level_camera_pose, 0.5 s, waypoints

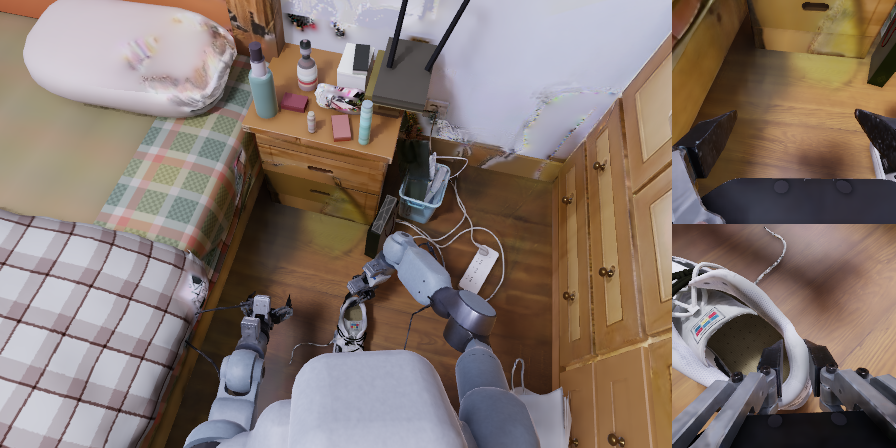R 49 1369 414, -51 79 -34, -57 -1 82, 20. L -176 1192 395, 10 56 83, 99 -2 -11, 101. Camera 1448, 1 88 47, 100 -1 0
R512842353449579466443499582020 L456798349510556583599498489101

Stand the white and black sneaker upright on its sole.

R519817355443577471458503591000
